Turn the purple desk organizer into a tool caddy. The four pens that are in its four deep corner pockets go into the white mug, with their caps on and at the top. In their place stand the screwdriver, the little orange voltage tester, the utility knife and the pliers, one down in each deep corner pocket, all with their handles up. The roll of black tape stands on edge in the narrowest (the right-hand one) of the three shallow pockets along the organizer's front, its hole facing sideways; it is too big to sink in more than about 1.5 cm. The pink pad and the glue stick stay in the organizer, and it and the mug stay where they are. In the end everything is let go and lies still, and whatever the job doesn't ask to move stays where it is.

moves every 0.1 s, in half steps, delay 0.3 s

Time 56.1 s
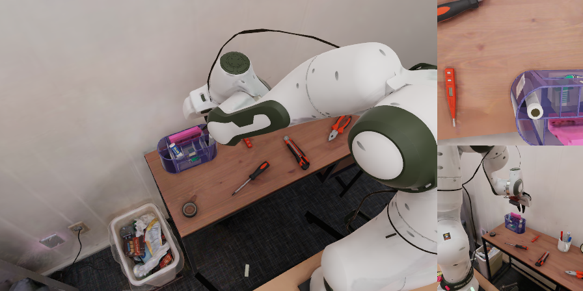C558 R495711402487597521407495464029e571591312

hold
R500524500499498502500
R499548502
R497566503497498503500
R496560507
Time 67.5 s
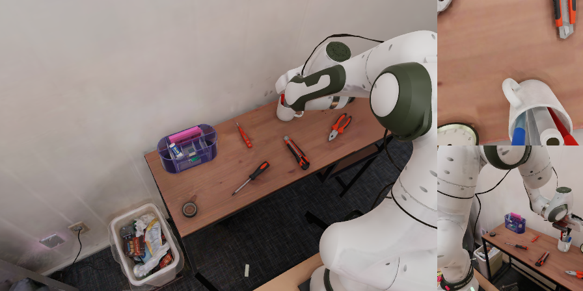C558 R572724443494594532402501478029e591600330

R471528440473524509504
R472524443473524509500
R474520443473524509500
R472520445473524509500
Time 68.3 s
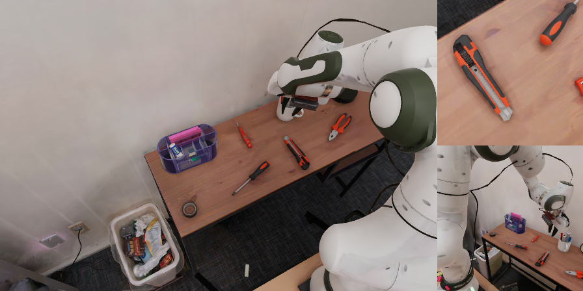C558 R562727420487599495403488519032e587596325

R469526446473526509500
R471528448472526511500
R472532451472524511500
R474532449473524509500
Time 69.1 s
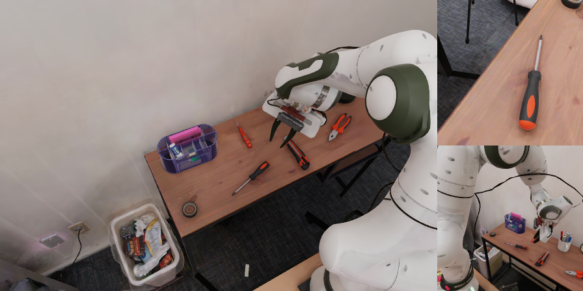C558 R551739397467588465418492557038e589600331

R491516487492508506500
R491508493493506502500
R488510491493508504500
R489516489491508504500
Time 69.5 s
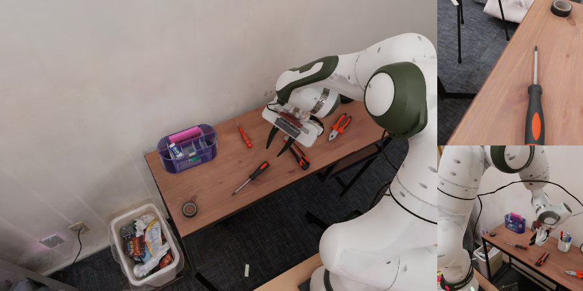C558 R549744392460582460425495566042e590603334

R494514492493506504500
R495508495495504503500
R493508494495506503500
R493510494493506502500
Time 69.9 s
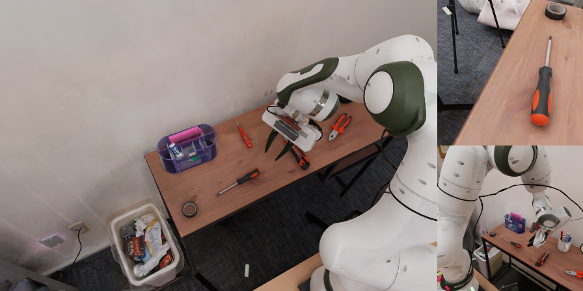C558 R548747389457580458428498570042e591604336

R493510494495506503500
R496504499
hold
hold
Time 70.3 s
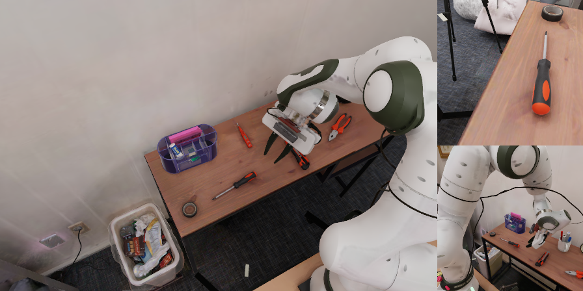C558 R547749388454578456431500572042e591606337

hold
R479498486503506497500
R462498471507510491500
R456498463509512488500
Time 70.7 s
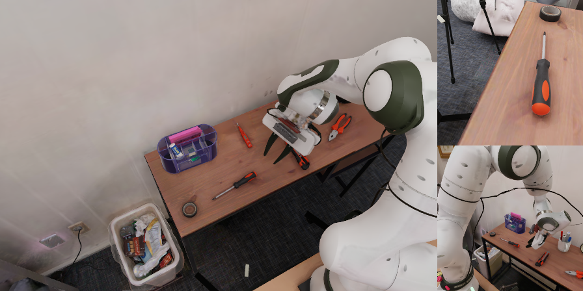C558 R547749388453577456432500573042e591606337

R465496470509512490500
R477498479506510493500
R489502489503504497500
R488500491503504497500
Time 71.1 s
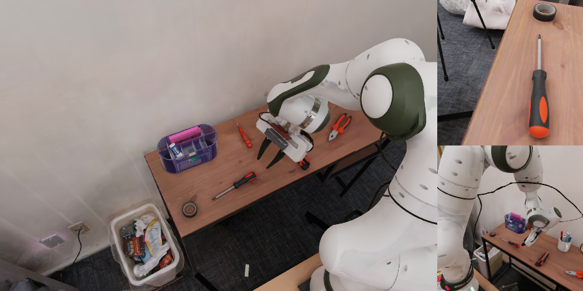C558 R539748382455582463437500578042e587602333

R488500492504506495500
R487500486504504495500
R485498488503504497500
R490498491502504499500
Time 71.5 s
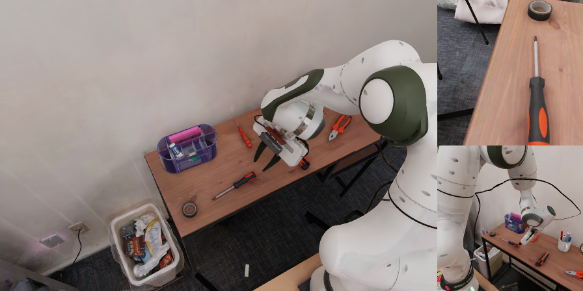C558 R536748380457584468441500581042e585599330

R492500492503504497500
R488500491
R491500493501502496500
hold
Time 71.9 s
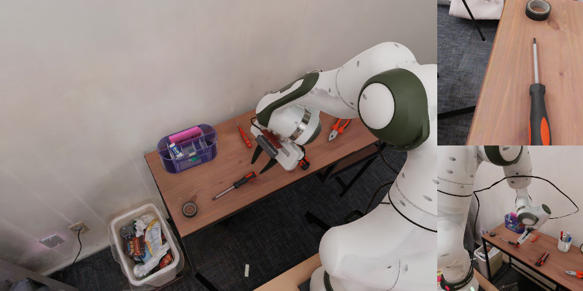C558 R534748378458586471443500582042e583598328

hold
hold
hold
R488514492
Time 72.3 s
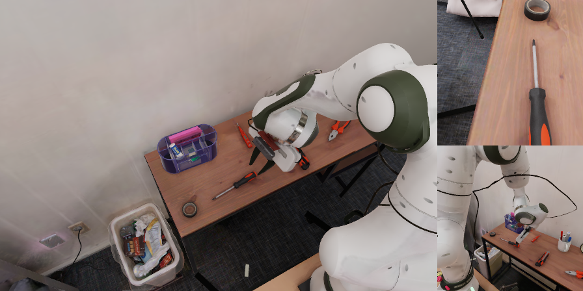C558 R532748377459587472444500583042e582598327

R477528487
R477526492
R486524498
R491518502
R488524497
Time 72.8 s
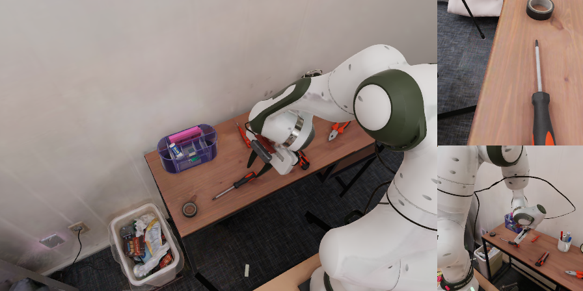C558 R529752374459587471443501582042e581600330

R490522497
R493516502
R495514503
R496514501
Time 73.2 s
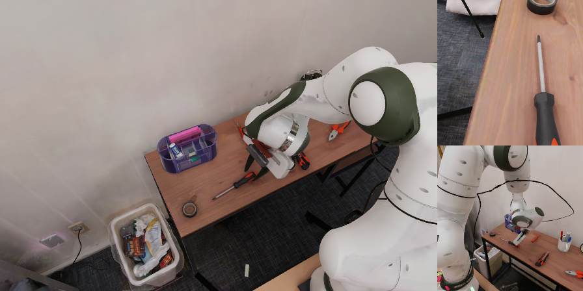C558 R528756374459587471444501583042e581602333

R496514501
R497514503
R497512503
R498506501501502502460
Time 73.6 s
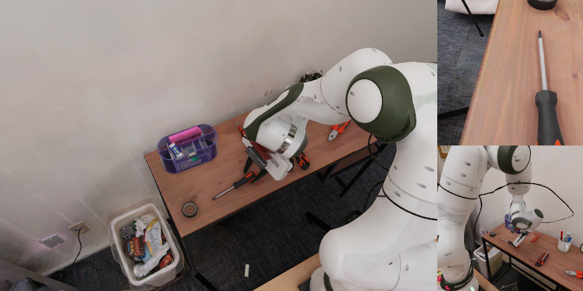C558 R528759374459587471444501583042e581604336

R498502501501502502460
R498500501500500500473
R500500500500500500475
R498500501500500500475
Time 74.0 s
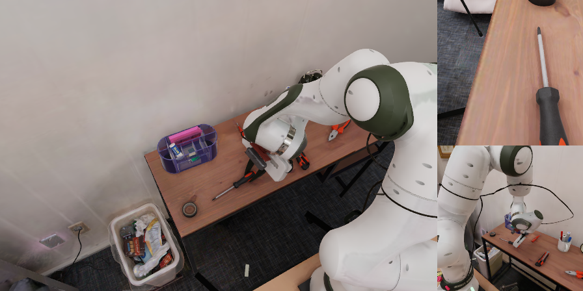C558 R527760374459587472444500583026e581605337

R500500500500500500475
hold
hold
hold
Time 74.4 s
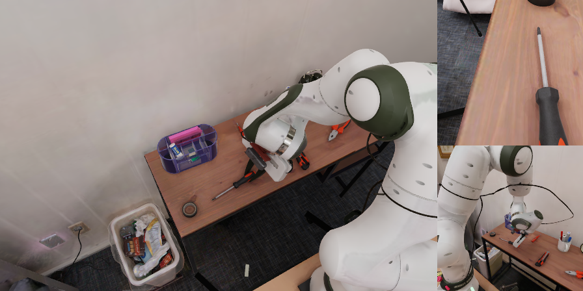C558 R527760374459587472444500583025e581605337

hold
R501474496
R504446493502500499490
R505424489513494489490
R506426487522486481490
R496430484525484476490
R494428490525484476490
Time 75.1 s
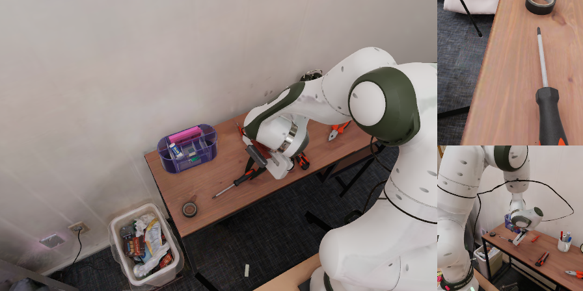C558 R528753374460588474443499582025e580601330

R488420492523484477490
R479418494520482479490
R468424497517482482490
R465434501516484486490
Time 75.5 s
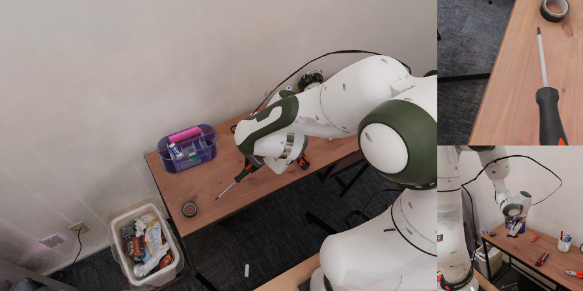C558 R526737372477597487432494573025e575590309

R460448503511486489490
R457454505509486490490
R454458508508486492490
R452460510508488492490
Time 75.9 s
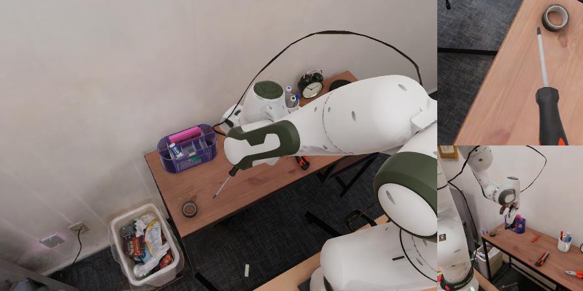C558 R519722372490599498422493562025e573586293

R450462507506486493490
R448464509506486493490
R448466509505486495490
R448466509506486493490
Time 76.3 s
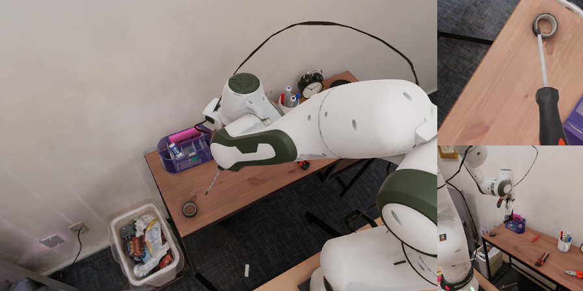C558 R508713373495600504415494553025e572586290

R448464509506486493490
R447464510508486494490
R447466510507486496490
R448466509509488496490
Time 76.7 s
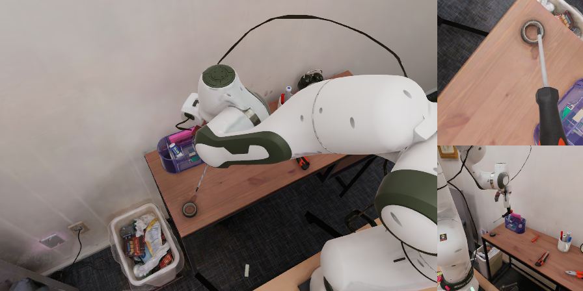C558 R497705375499600509409495542025e571586292

R447464510510486494490
R448464509512486493490
R447464510512486493490
R447464510514486494490
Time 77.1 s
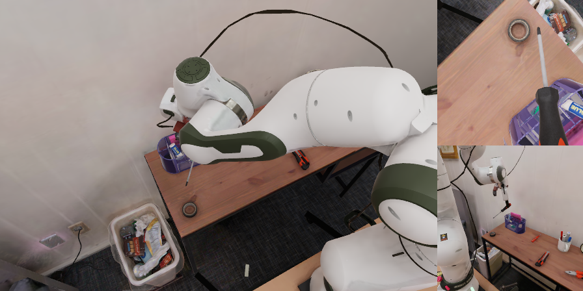C558 R484696377501599517404496529025e569587295

R445468512517486492490
R444470516521486491490
R444480524523486492490
R444486530523486492490
